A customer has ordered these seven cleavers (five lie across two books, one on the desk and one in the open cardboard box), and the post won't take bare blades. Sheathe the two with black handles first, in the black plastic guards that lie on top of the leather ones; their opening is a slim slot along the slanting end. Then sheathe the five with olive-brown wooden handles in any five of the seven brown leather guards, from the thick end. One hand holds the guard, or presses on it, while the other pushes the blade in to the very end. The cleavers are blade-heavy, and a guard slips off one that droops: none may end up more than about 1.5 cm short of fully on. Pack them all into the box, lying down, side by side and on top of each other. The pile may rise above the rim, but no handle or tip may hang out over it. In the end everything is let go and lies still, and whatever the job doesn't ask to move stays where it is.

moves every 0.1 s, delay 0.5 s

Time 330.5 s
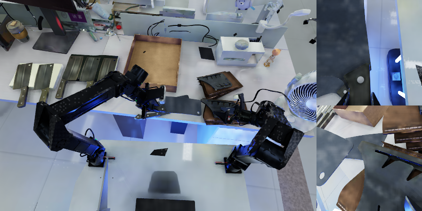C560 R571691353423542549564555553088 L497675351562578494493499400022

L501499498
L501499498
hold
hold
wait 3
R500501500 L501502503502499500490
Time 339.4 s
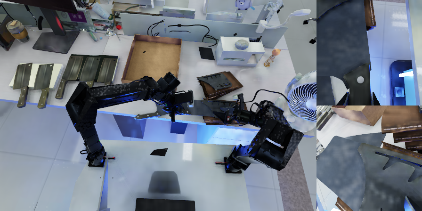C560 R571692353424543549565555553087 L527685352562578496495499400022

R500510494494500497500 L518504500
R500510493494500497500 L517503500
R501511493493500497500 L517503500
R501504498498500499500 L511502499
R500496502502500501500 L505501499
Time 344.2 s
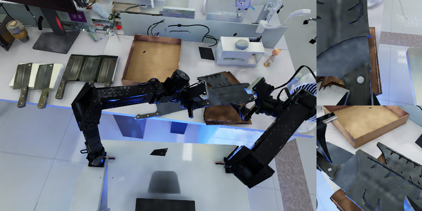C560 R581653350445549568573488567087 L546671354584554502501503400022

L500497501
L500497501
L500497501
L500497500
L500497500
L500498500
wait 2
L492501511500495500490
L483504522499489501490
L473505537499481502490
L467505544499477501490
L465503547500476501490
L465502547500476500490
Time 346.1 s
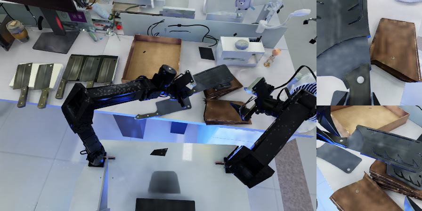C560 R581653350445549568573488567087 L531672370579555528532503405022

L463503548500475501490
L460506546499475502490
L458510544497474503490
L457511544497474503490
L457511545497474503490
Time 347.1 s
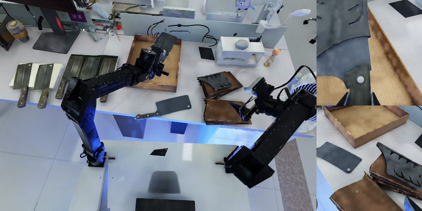C560 R581653350445549568573488567087 L498674410535558574589503455022

L491543516496494502490
L494544505494497503490
L493549496490499504490
L494534494492499504518
L494520494494499504518
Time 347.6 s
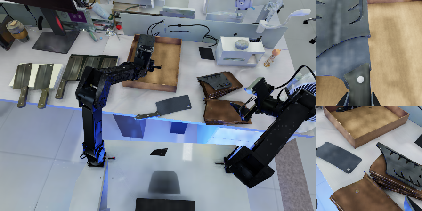C560 R581653350445549568573488567087 L484692427513562577598503481022

L493517492494499504514
L493518491494499504500
L493519491494499504500
L493518491494499504500
L493518491494499504500
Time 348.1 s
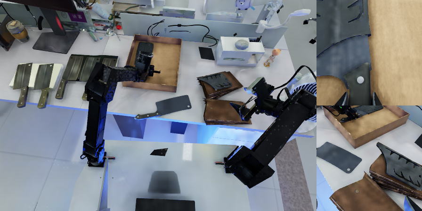C560 R581653350445549568573488567087 L484706430511566574599502483031

L491511486492499505500
L489504481489499506500
L490488483490499506500
L492476487493499505500
L494488490495499504500
L494505491495499504500
L493517491494499505500
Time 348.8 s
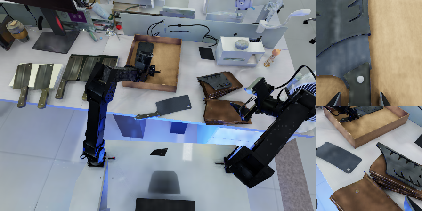C560 R581653350445549568573488567087 L483705429511568573598503483038

L493517491494499505500
L493517491494499505500
L493517491494499505500
L493517491494499505500
L493517491494499505500
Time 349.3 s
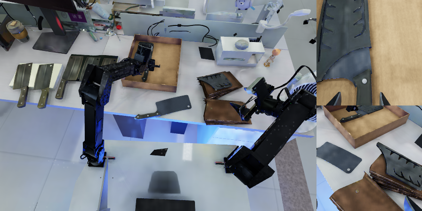C560 R581653350445549568573488567087 L483693429511568573598503483038

L494514493495499504500
L496510495497500502500
L498505497
L499503498
hold
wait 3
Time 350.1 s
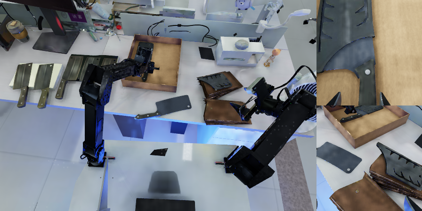C560 R581653350445549568573488567087 L482697427508572569598505483038

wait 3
R503506512498498502500 L500486499
R505511524497495503500 L500472498
R507517541494491506500 L501456488501504499500
R507520551491489507500 L502449479501509499500
R505518556491487507500 L505472464501516498513
R504517556491487508500 L507498454501521498513
R503518554492487508500 L509510452501524497507
R502517551492487509500 L511505454504525496500
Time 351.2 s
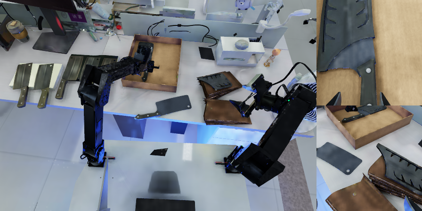C560 R582656356440549563569492572087 L481691426509572569598505482038

R501512538494489508500 L512500455505525495500
R501508526496492507500 L512501455505524495500
R499501511498496504500 L511503454504524495500
R497497502500498503500 L511504454504524495500
R497495499 L511504453504525495500
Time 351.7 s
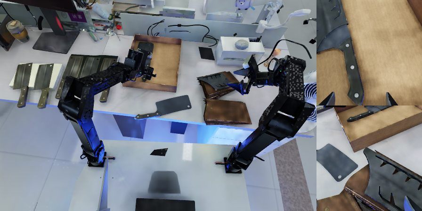C560 R585667384423550540552513584087 L482684407531570565589501455051

R497497500 L510504453504525495500
R497498500 L510504452504525495500
R498497500 L510504451504525495500
R498497500 L509505452503524495500
R498497500 L509506452503524495500
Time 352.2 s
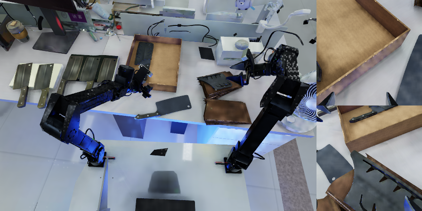C560 R586671393417547530543520588087 L486687385559563551566498425051

R497497500 L507515469502516497500
R497497500 L504524485501508498500
R498498499 L502517496500503499500
R498498499 L502504499
R498498499 L502498500
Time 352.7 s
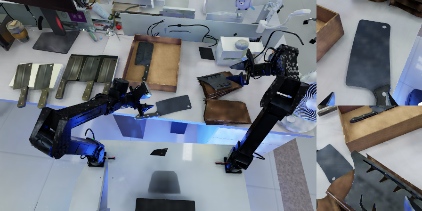C560 R586671393417547530543520588087 L489690364579555528533499406051

R498498500 L502499499
R498498499 L502499499
R498498499 L502499499
R498498500
R498498500
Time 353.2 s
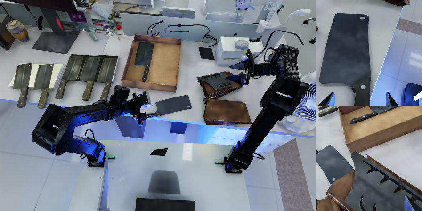C560 R586670393417547530543520588087 L490696359582554520524500403051

R498498499
R498498499
R498498500
R498498500
R498498499
R498498499 L500510500
R498498499 L501521500499499500500
R498498500 L502528500
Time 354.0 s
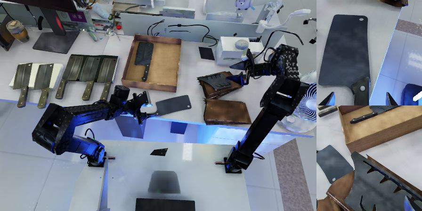C560 R586670393417547530543520588087 L490696359582553519523500403051

R498498500 L503527502
L503523504
L502519504
L501511503
L499504502
L498504500499498502460
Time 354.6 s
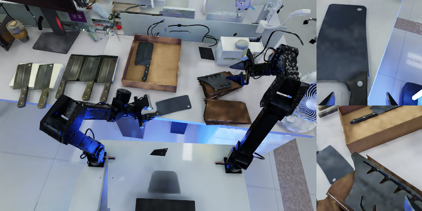C560 R586670393417546530543520588087 L491704358582554518523498403051

L497504500499498502460
L497504499499499502463
L497504499499499502479
L497504499499499502479
L498504499499499502479
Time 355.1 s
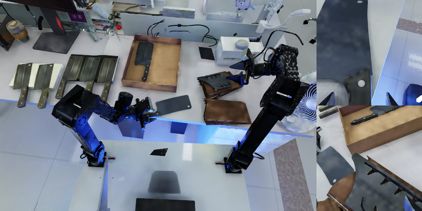C560 R585670393416546530543520588087 L492710359583552519522500403044

L497504498
L497504499
L497504499
L497504499
L497504499
L497504499
L497504499
L497504499
L498503499
L498503499
L498503499
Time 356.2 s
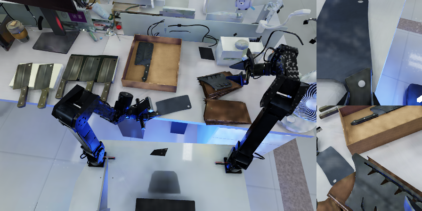C560 R585670393416546530543520588087 L492710360583552519523500403022

L499503499
L499503499
L498503499
L498503499
L499503499
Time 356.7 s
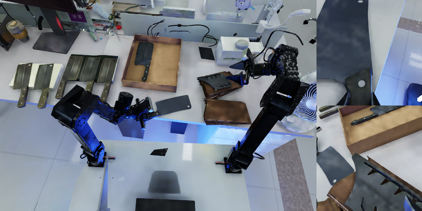C560 R585670393416546530543520588087 L492710359583553519523500403022

L494490497501502499490
L490478495503504497490
L481464493504505495490
L477451492506507492490
L482446491505507493490
L489446490503507495490
L496455492502506495490
L500463494502505495490
L502479496501504496490
L504488499502503496490
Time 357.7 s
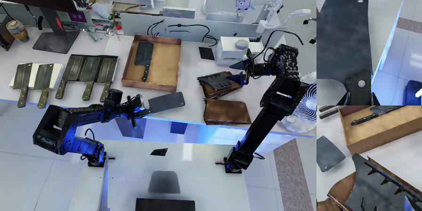C560 R585670393416546530543520588087 L482698358582553521524502403022

L505491500502503495490
L505489501503503495490
L506488502504503495490
L506488502504503495490
L506488502504503495490
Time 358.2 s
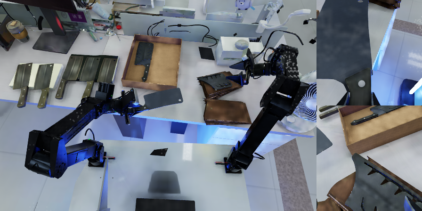C560 R585670393416546530543520588087 L478686355582553519522500402022

L506488502504503495490
L506488502504503495490
L505488502504503495490
L505489501503503495490
L504491501503502496490
L503492501503502497490
L503493501502502497490
L503494500501502497490
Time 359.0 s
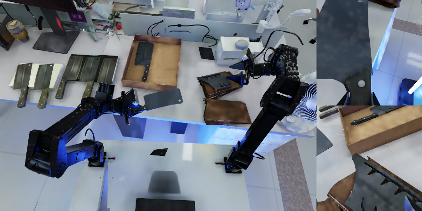C560 R585670393416546530543520588087 L478687355583553518522500402022

L503494500502502497490
L503494500502502497490
L503494501502501498490
L503494500501502498490
L502494501501501498490
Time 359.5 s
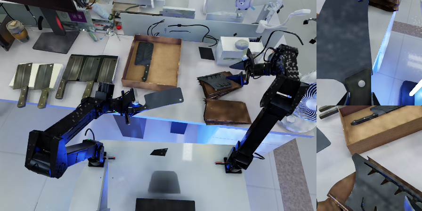C560 R585670393416546530543520588087 L478686355584551518521501402022

L502494500
L502495500501501498490
L502495500502502498490
L502495500502502498490
L503495500
L503495500
L503495500
L502495500
L502495501
R497505499496500502500 L509484498500498503490
R493510498491500504500 L516473496499494508490
R488518496485501508500 L524455495498489512490
R485522496481502510500 L529448494496484516490
R484523496480502511500 L531448495495483517490
R484521496480502511500 L530454498494482517490
R487517497483501509500 L527478508497486511490
R491512498487501507500 L525495516501491503490
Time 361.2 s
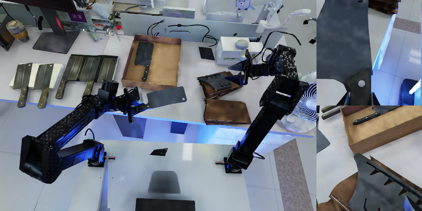C560 R583672393415545527541527587087 L483678353579558521523502403022

R495506498493501504500 L514501515503494500490
R499502499496501502500 L507493511504496498490
L504489508504498497490
L503491507504498497490
L503493507504498498490
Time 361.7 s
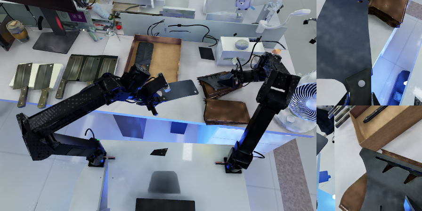C560 R576682390409538516536556575087 L500658350560575527538502408022

L502493507504498498490
L502493507504498498490
L502493507504498498490
L502493507504498498490
L502493507504498498490
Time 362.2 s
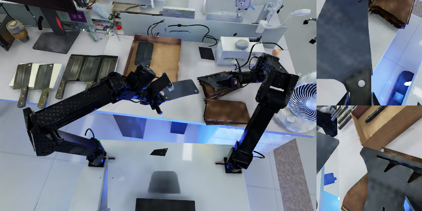C560 R575683389408537515535560572087 L502660352558576528541503409022

L501493507504498498490
L501495505502499499490
L501496502
L501497501
L500498501
L500498502
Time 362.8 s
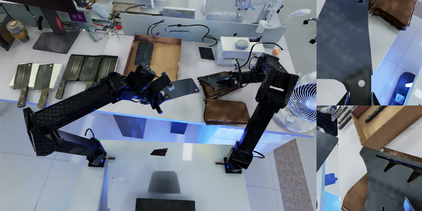C560 R575683389408536515535561571087 L502659353559575530542504409022

L500498502
hold
hold
L500498501
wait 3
R498504500 L504509502498500501490
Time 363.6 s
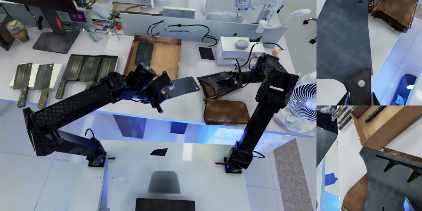C560 R575683389408536515535561571087 L503658353559575531542504409022

R497507499 L508518503495500501490
R497509499499500500500 L513517505495500501490
R496509499 L516511506
R497506500 L517505507
R499503500 L517502508
R499502500 L511500505
R499502500 L505499503
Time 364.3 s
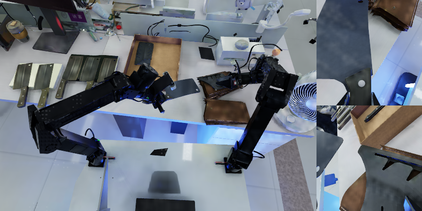C560 R575684389408536515536561570087 L504662354558577528542502409022

R499502500 L502498501
R499502500 L502498501
R499502500 L501498501
R499502500 L501498501
R499502500 L501499501
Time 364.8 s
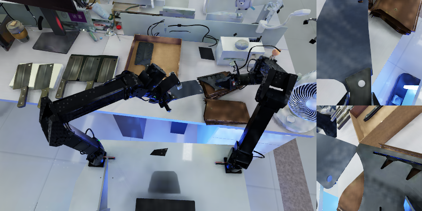C560 R574686389408536515536562570087 L510665357557578527542500409022

L501499501
L501498501
L501498501
L501498501
L501499501
L501499501
L501500501500500498490
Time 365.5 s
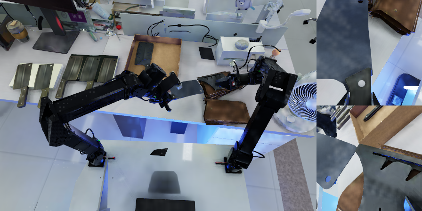C560 R574686389408536515535561570087 L510665357557577527542500409022

L501502500500500497490
L501502499
hold
hold
hold
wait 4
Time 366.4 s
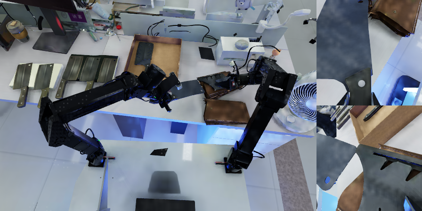C560 R574686389408536515535561571087 L511666357559576527542500409022

L501501500
hold
L502501501
L502502501
L503503502
L504503502
L505503503
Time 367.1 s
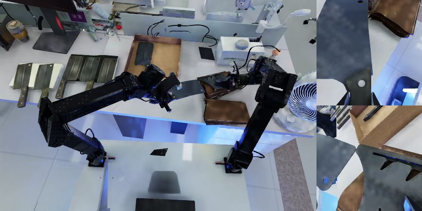C560 R574686389408536515535561571087 L511666357560576527542499409022

L505502503
L504501502
L502500501
hold
hold
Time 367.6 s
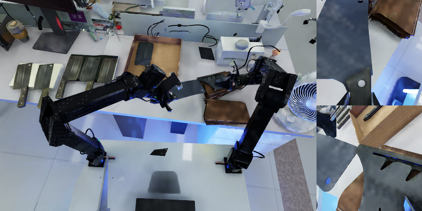C560 R574686389408536515535561571087 L511666357560576527542499409022

R500505496497498498500
R500510493495497497500
R500510493495497497500 L505502499500500499490
R500509494496498497500 L510504500
R500509494496497496500 L519507505
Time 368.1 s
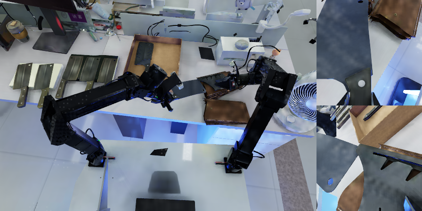C560 R574686389408536515535561571087 L512667358560576527542499409022

R500509493496497496500 L525509510
R500509493496497496500 L527509513
R501510493496497496500 L526509513
R501510493496497496500 L526509515
R500510493496497496500 L526509516
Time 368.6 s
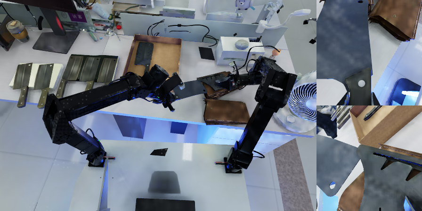C560 R574686389408536514535562570087 L514668358560576526542498409022

R500511492495497496500 L525509514
R500511492495497496500 L523509511
R500504496498498498500 L514505506
R500497501501500500500 L506501501
R500497500
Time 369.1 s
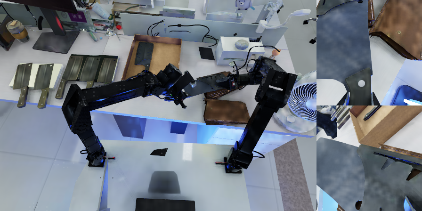C560 R574686389408536514535562570087 L527673365560575527543498410022

hold
hold
hold
R500505496498498498500
R500510493496497496500
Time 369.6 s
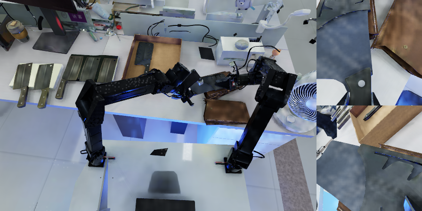C560 R574686389408536514535562570087 L534676369560575527543498410022

R500510493496497496500 L509504505
R500509494496497496500 L517508510
R500509494496497496500 L524511513501502499490
R500509494496497496500 L525511513
R500509493496498497500 L521509510
R500510493496498497500 L517507508
R500510493496497496500 L515505507
R500510493495497496500 L514505507
R500510493495497496500 L514505506
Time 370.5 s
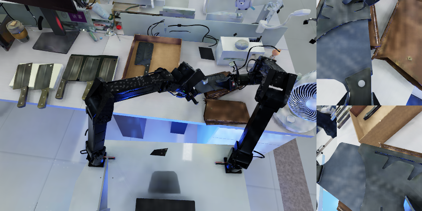C560 R574686389408536514535562570087 L541679373560575527542499409022

R500511493495497496500 L514505506
R500504497498498498500 L508503503
R499497501501500500500 L504502501
R499497500 L503503501
L502503501
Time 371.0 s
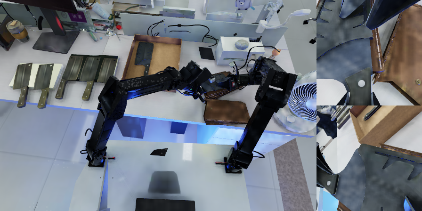C560 R574687389408536514535562570087 L549682378561575527541499409022

L502502501
L502502501
L502502500
L502502501
L502502501
L502502500
L502502500
L502502500
L502502501
L502502500
L502502500
R503483500507500497500 L502502501
R507466499514500494500 L502502500
R510456499520500492500 L501503500
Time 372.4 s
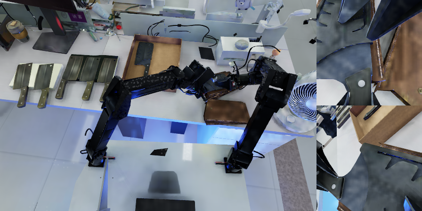C560 R574686389408537514535562570087 L552683379560575527541499409022

R512458498522500492500 L500503500
R513462497522500491500 L502493501503501494490
R512463496523500490500 L505483502506501488490
R511464497523499490500 L505480503507501486490
R511466498522499490500 L506478505508500484490
R510473498518500493500 L505478507509499484490
R508479499514500495500 L504479508509499484490
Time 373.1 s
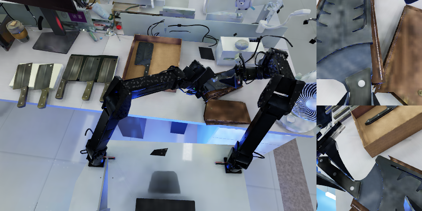C560 R577672387412543521540540582087 L552683379562574527541499409022

R505487501509500497500 L494470513509496483490
R503493503505500499500 L485461518510493481490
R502495503503500500500 L483459520509491483490
R502496503503500501500 L487463519508492486490
R502497504503500501500 L492482511504496494490
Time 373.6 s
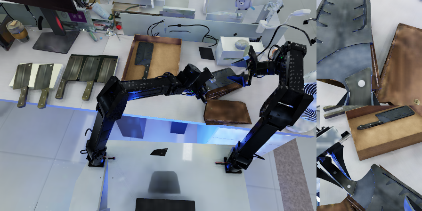C560 R582657385419548534542508590087 L554681379573560532540500408022

R502497504503501501500 L497498503501499499490
R502497504
R502497504 L499498502
R502496504 L500497502
R502496504 L500496502
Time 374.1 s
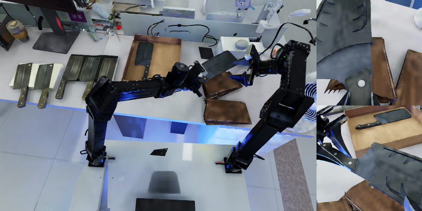C560 R583656385420549535542504591087 L548671384580541544548502412022

R501496503 L500496502
R501496503 L500496502
R501496503 L500496502
R501496503 L500496502
R501496503 L500496502
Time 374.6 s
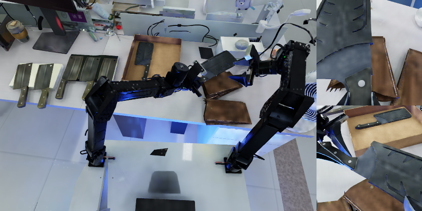C560 R583656385420549535542503591087 L548672384579542544548501412022

R501496502 L500496502
R501496502 L500496502
R500496502 L500497502
R500496502 L499498501
R500496502
R500496502
R500496502 L500498501
R500496502 L500498501
R500496502 L499498501
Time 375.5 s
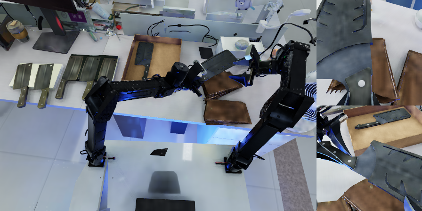C560 R583656385420549536542503591087 L548671384580541544548502412022

R500497502 L499498501
R500498501
hold
L500498501
L492497509500494499490
L483496517500489499490
L472498530499481500490
L466499539498476500490
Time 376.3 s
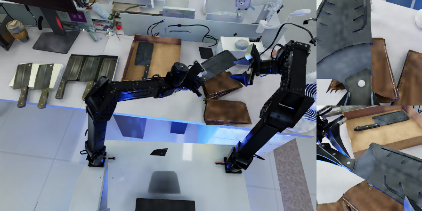C560 R583655386420547536543502590087 L548672384580541544548502412022

L463506542497473502490
L462513540496473504490
L462513539496474504490
L462510539497474503490
L461507540497473502490
L460506540498472502490
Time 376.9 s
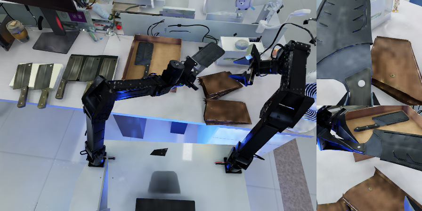C560 R583655386420547537543502590087 L540671392570542558563501423022

L460519539497473503490
L459533537496474504490
L467549531495480503490
L475555526494484501490
L486545517490491502490
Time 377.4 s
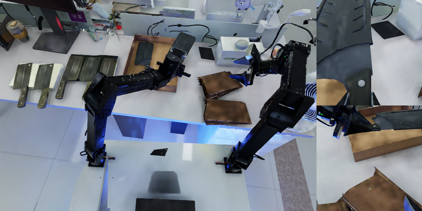C560 R583655386420547537543502590087 L523674411537546581590502457022

L492533509486495504490
L494530500483498505490
L492538494481499507490
L491532492486499507518
L490521492492498506518
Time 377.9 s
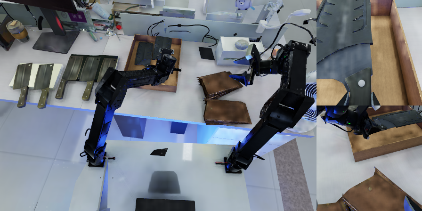C560 R583655386420547537543502590087 L510692425510553584599503486022

L490518492493499505514
L491517492494499505500
L492517492494499505500
L492517492494499505500
L492517492494499505500
